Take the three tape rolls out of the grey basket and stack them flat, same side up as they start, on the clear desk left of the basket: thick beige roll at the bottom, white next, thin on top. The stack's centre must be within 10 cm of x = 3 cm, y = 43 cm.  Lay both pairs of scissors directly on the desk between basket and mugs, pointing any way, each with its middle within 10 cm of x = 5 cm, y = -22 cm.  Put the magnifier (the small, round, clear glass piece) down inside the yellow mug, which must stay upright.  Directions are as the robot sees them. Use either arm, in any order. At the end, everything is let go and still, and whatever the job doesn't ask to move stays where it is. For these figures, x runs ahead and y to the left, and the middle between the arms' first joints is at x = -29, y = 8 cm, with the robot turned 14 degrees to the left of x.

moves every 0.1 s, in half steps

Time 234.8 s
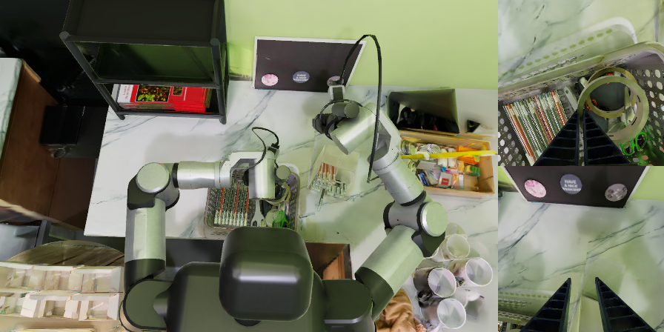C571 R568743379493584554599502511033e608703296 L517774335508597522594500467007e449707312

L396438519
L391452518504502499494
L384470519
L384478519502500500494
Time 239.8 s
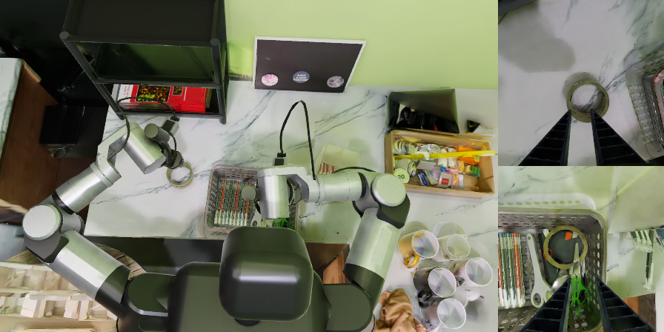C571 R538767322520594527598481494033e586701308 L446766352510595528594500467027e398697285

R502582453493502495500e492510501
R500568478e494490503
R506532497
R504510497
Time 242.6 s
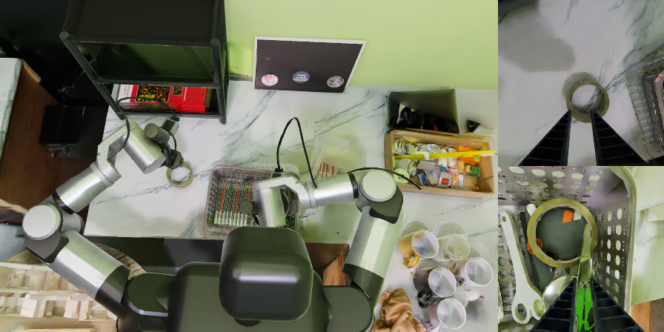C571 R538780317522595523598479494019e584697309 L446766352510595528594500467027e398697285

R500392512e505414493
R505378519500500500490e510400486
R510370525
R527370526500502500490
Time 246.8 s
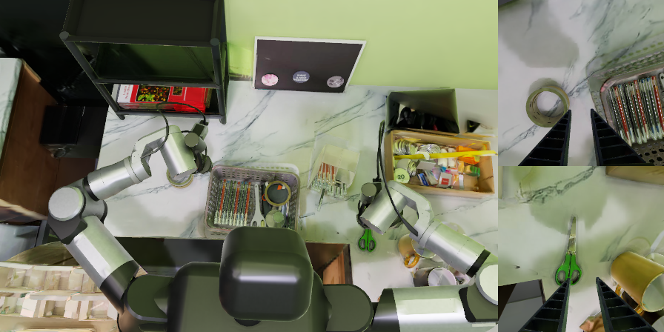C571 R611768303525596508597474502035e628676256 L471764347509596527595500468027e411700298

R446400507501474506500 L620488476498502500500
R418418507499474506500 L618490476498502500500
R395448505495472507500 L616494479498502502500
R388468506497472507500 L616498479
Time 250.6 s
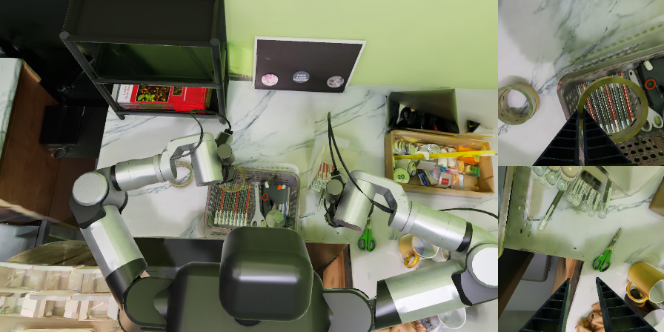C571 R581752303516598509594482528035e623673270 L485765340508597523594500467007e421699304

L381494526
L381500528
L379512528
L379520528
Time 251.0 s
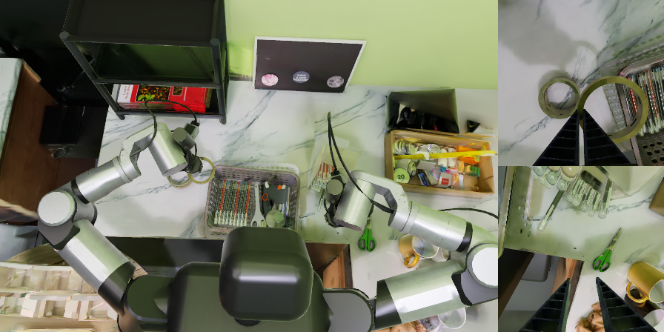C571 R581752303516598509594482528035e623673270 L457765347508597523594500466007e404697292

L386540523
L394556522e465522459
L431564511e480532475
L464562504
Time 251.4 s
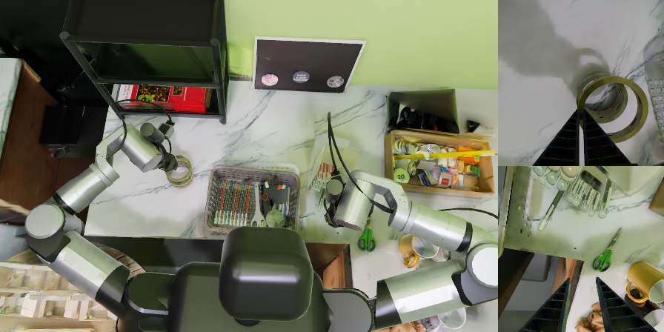C571 R581752303516598509594482528035e623673270 L439776351508597523594500467007e398700285

L492536499
L495514497
hold
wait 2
L500514498
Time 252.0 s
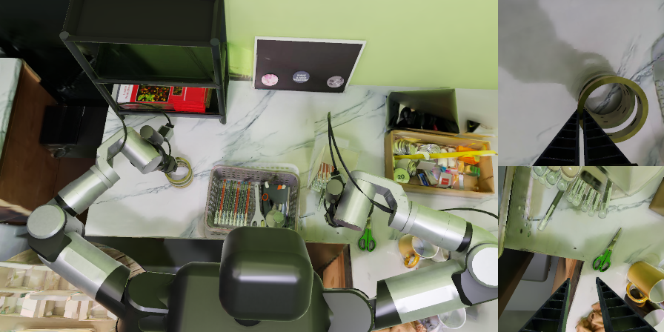C571 R581752303516598509594482528035e623673270 L439779351508597523594500467007e398702284

L502530498
L501530494
L499522496
L500510498502500500522
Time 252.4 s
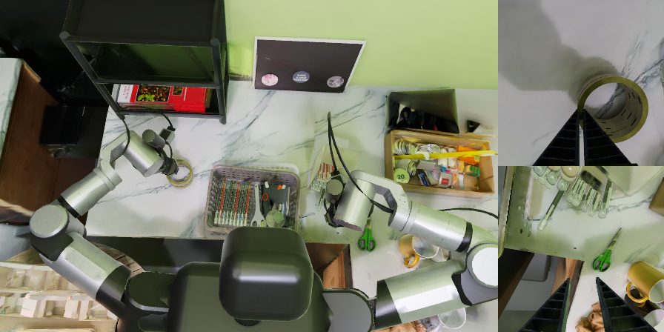C571 R581752303516598509594482528035e623673270 L439784350508597523594500467010e398704284

L500504498500500500522
L499502496500502500516
hold
hold
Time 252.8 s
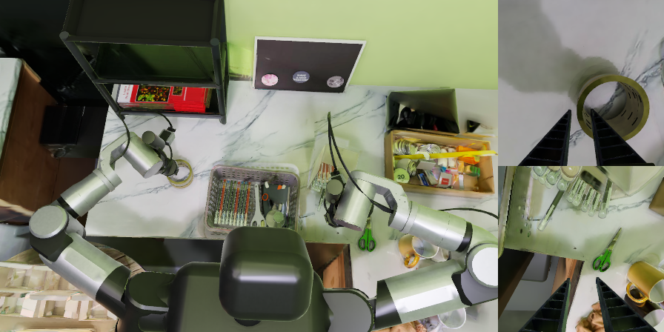C571 R581752303516598509594482528035e622673270 L439784350508597523594500467028e397704284

hold
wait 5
R474502500498496500500 L500476500
R446506503498492502500 L502452502
R414512508497482505500 L518422511
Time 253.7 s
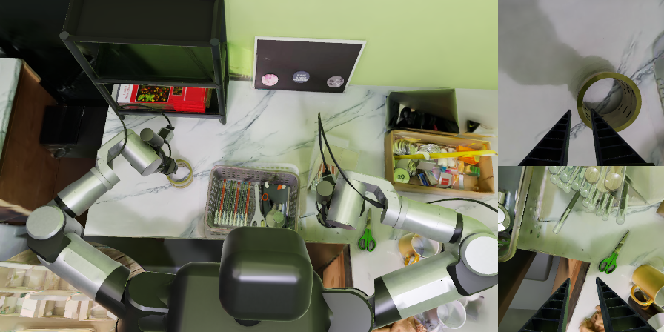C571 R573753304514599509593483533035e618674277 L439778350508597523594500467028e398701284

R392518510495474507500 L535410513
R382530509493470507514 L537418514
R384538511491466508514 L535436513
R390550512489466510517 L517466507
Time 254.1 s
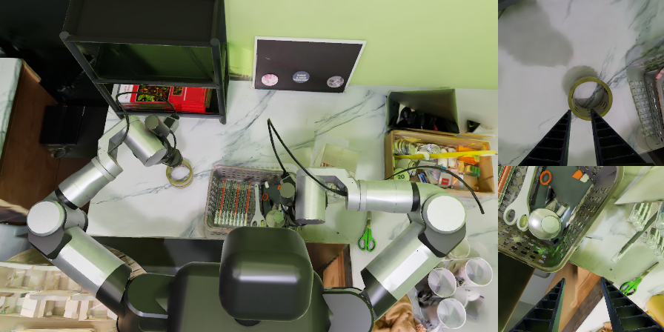C571 R549760306507600506583491555050e604678295 L445764352508597523594500466028e400697288

R397562513489468510510 L507486505
R415580512489472508505
R427592512489476506500
R461584507492488501500
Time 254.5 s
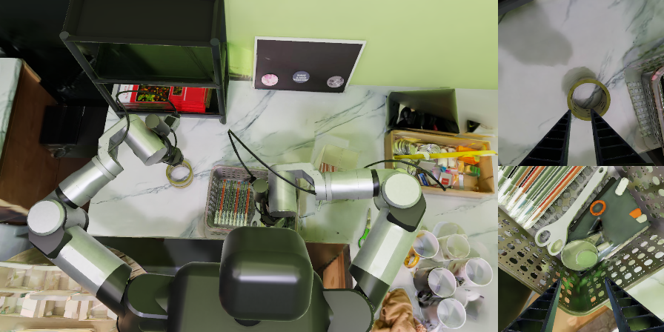C571 R532776309500600501571499570058e591688306 L446763352508597523594500466028e401697288

R488570502496496501500
R500540498e499536504
R501514496e500520502
hold
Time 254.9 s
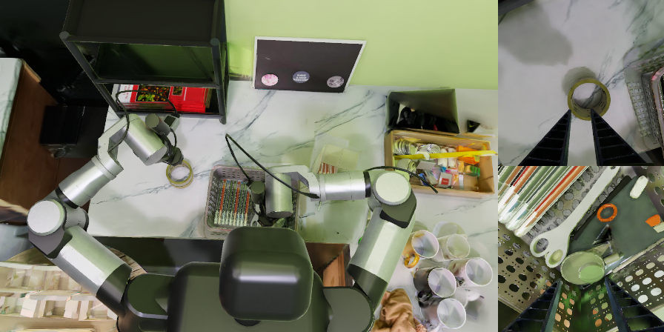C571 R531782309500600499570501571058e589694307 L446763352508597523594500466028e401697288

hold
hold
R502506498
R502510498
R502512498
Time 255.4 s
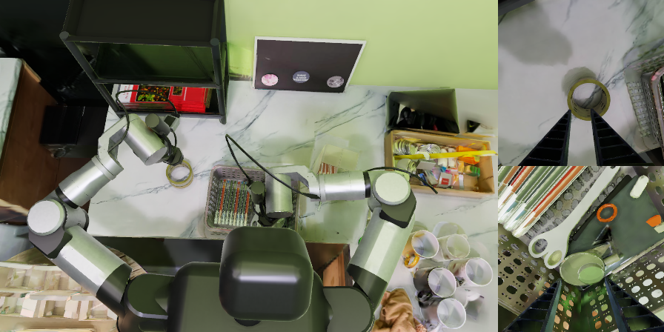C571 R531783309500600500570500571058e589695307 L446763352508597523594500466028e401697288

R502512498
R502512498
R502512498
R501514496
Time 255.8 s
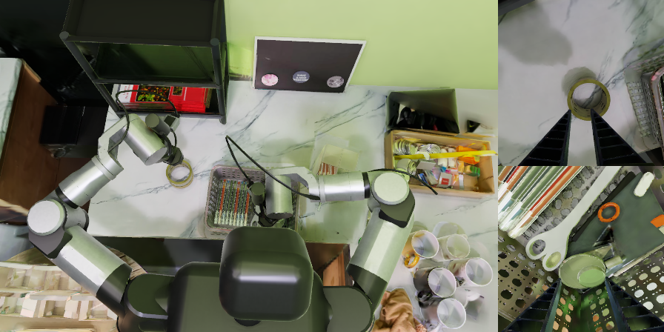C571 R532785309500600500570500571058e589696307 L446763352508597523594500466028e401697288

R502512498
R502512498
R500512498
R500512498
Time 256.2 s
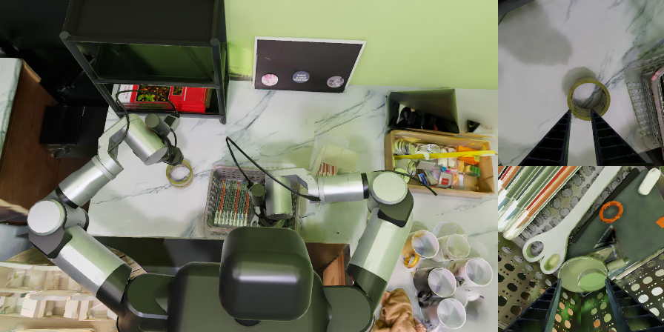C571 R532787309500600499570500571058e589697307 L446763352508597523594500466028e401697288

R500512498
R500512498
R500510498
R502510500
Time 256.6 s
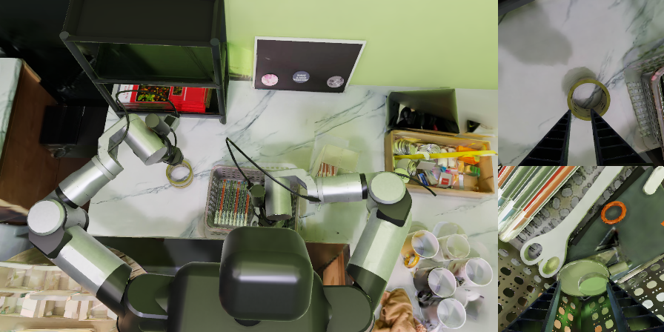C571 R532789309500600499570500571058e589698307 L446763352508597523594500466028e401697288

R502510500
R500510498
R500510498
R500506498500500500477
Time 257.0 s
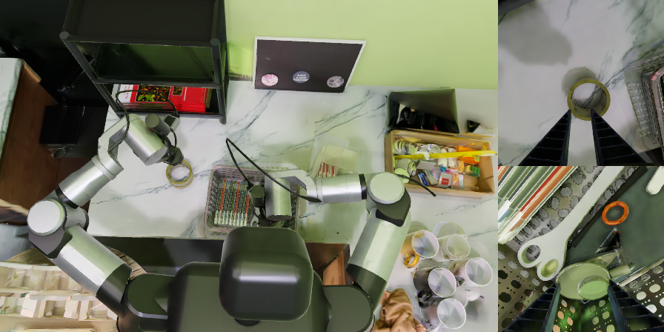C571 R532790309500600500570500571053e589699307 L446763352508597523594500466028e401697288

R500500500500500500477
R500500500500500500487
R500498500500500500488
R500498502500500500488
hold
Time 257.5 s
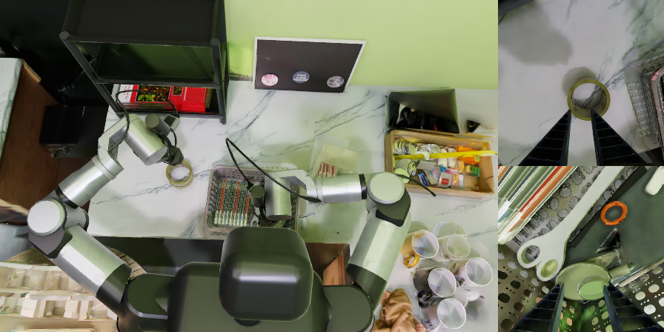C571 R532790309500600500570500572048e589698307 L446763352508597523594500466028e401697288

R500474502 L523490494495500495500
R500448500 L547478488492500491500
R497420507505494505490 L576462481489502480500
R493404509510490511490 L595452474483502468500
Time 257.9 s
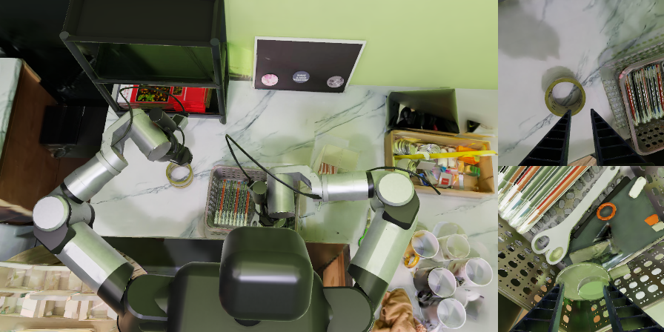C571 R531778309498600501568501573048e592692305 L458758348520597515593486466028e404697292

R484412525518480525490 L603446475477502461500
R476426536524470537490 L603446475473504458500
R476440540525468540490 L603448475472504456500
R475450543523466541490 L605452474472502454500
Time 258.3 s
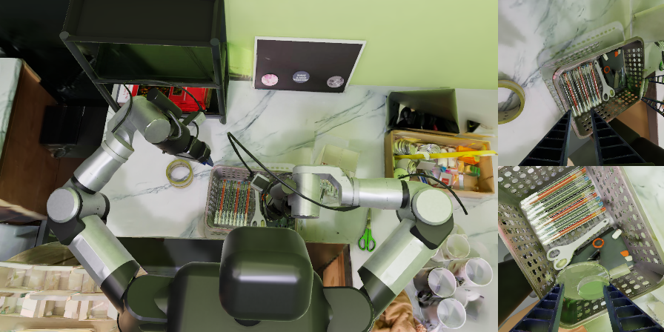C571 R526763318470594514549503587048e606686296 L481746341550587495582451470028e410700297

R482458548521468541490 L609462472472502456500
R486460551521472541490 L611470472473502458500
R494468552515480532490 L609490470478502463500
R498474547510486523490e522522476 L607508472481500471500
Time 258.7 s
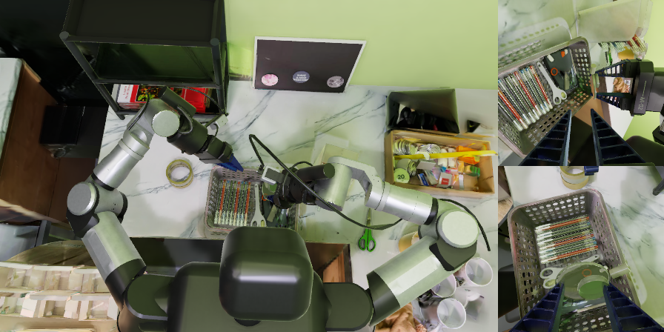C571 R523756327444581516529501596048e617688286 L505741335572567480564425480028e417708301

R501486530506494511490 L581526474489500484500e534556509
R504496512 L556534481495502495500e527546504
L527520490
L508506497
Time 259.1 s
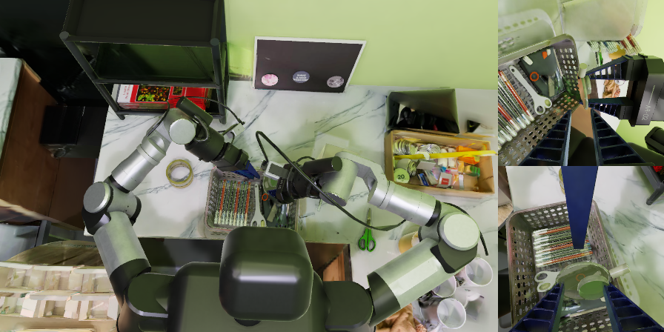C571 R523754330441579517528500596048e618690285 L515746332575562477559422483028e422716303

hold
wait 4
L517506495
L533508491
L540516485
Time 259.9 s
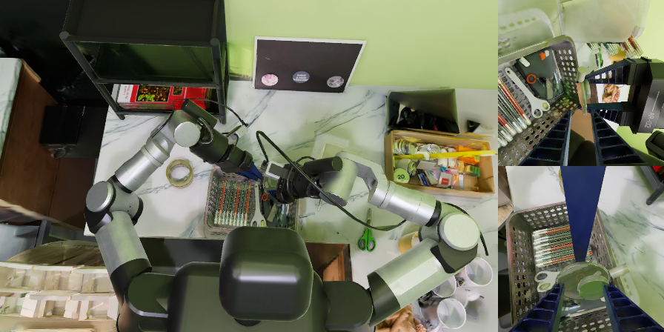C571 R523754330441579517528500596048e618690285 L518748331575562478560422483028e423717303

L537522488
L521524490
L505522495
L500512500502500500472
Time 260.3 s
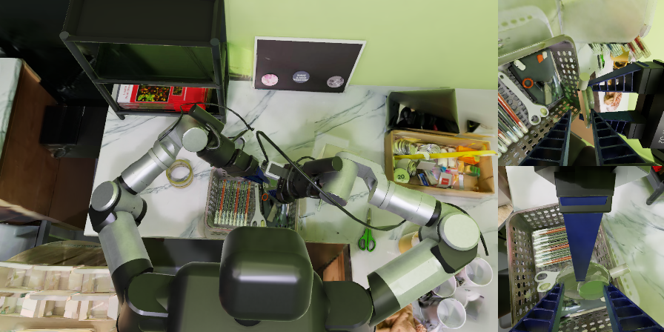C571 R523754330441579517528500596048e618690285 L522752330575562478560422483021e425719303

L502504500500500498472
L498504500500500500486
L494508501500500502493
L494508501500500502493
L494508501500500502493
L494508501
L494508501
L494508501
L494508501
L494508501
L494508501
L494508501
L494508501
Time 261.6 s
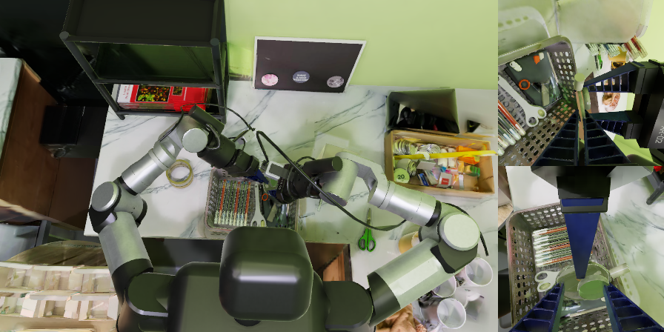C571 R523755330441579517528500596048e618690285 L523751330576561478558421483008e425719303

R498500500500500500516 L494508501
R498500500498500500516 L494508501
R500500498498500500511 L498504498500500502495
L500500500500500500495
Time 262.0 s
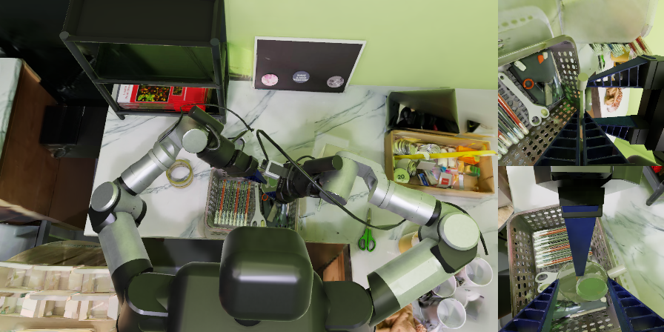C571 R523754330441579517528501596062e618690285 L522752330575562478560422483006e425719303

R508498497 L502498500483486505495
R511494494 L502498500467474509495
R513494494 L500498502446454517495
R513494494 L500498502427438522495
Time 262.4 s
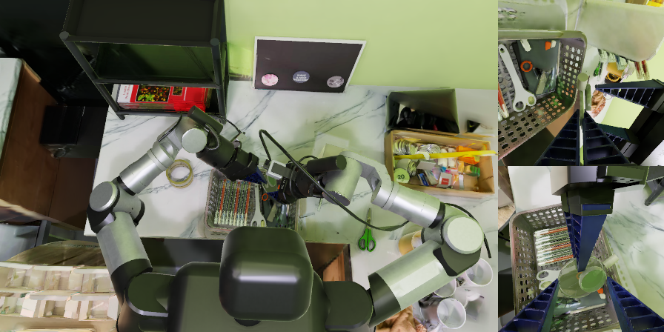C571 R525752330441579517528501596062e619689283 L522752330575562478566430526006e424718303

R511496494500500500482 L502498500419434524495
R507500495500500500482 L502498500417434524495
R503504495498500498475 L500498500421436523495
R502504498498500498484 L500498500425438523495e489500494
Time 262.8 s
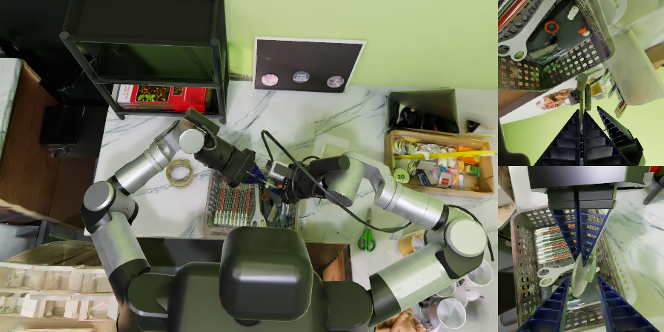C571 R526751329441579517528500596034e620688282 L522752330575562477545478587006e421716302

R502504498498500500482 L502498498446456517495e493504495
R502504498498500500489 L504496497465472510495
R502504500500502500474 L504498499485486505495
R502504500500502500479
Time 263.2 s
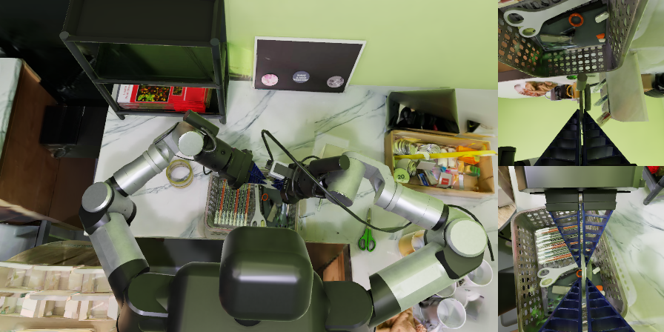C571 R526751329441579517528500596006e620688282 L522753330575562477529501596006e420716302

R502504498498500500493
R502504500498500500495
R502504500500500500495
R502504500500500498495
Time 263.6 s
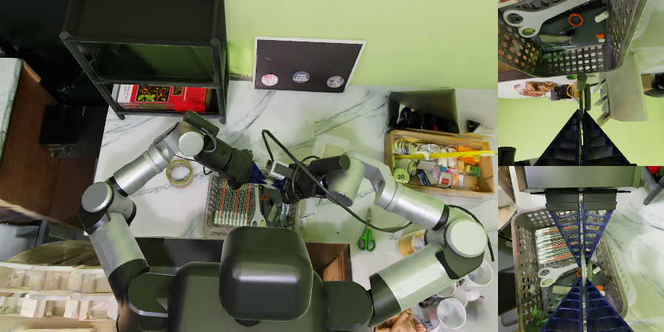C571 R526751329441579517528501596005e620688282 L522752330575562477529500596006e420716302

R502504500
R500506498
R500506500
R502504500
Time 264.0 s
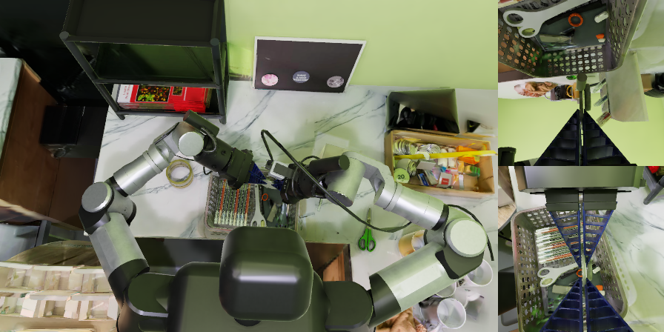C571 R526751329441579517528500596005e620688282 L522753330575562477529500596006e420716302

R502504500
R502504500
R502504500
R502504500
R500504500
R500504500 L500498500498500498523
L500498500500500498523
L499502504500500500516
L495506505
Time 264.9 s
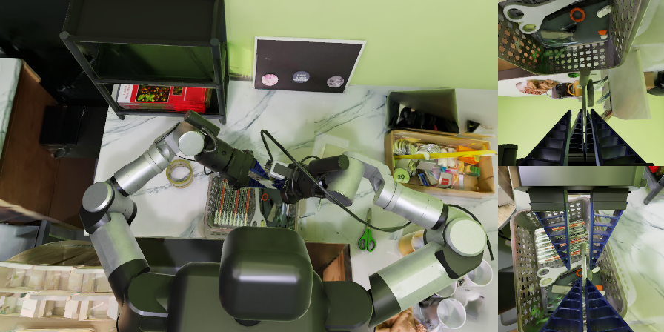C571 R526751329441579517528500596005e620688282 L523752329576561476530501595027e420716302

L495506507
L495504507
L495504507
R517478493 L478490512
R535456488 L458474517
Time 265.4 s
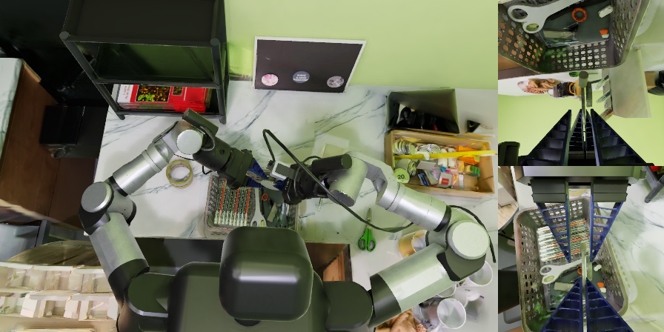C571 R528749328441579516528501596005e621686279 L520750329575561475530501595027e419715301

R563442479495510495495 L432466528
R583436464490518489495 L415466528
R600450457487526484495 L398478533
R610468453485530480495 L388488533
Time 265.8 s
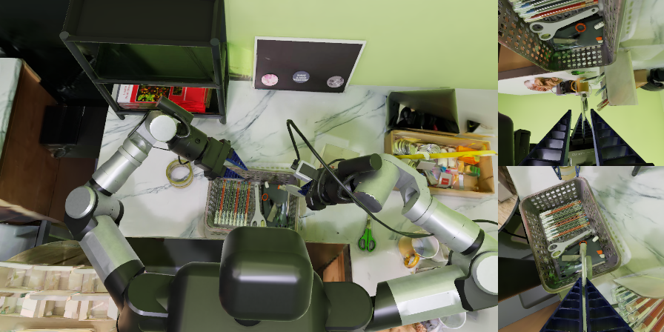C571 R547739320451586516543507590005e626677265 L503743333575561475531501595027e413710298

R615482451484532476495 L382492534
R618488454484536474494 L382492532
R618494456484536474494 L382494532
R619496460484534474494 L382494532
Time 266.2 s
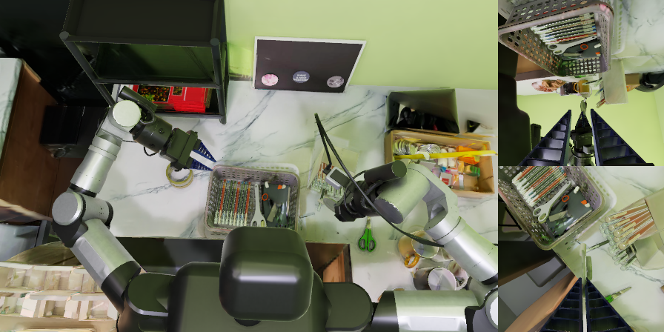C571 R572737310473595514566507575006e627671250 L479740338575561475531501595027e408707295

R621502462486534474494 L401494528
R623508461488534474494 L419494526500494502500
R623510461488532476494 L454498516
R623512461488530478494 L483502507
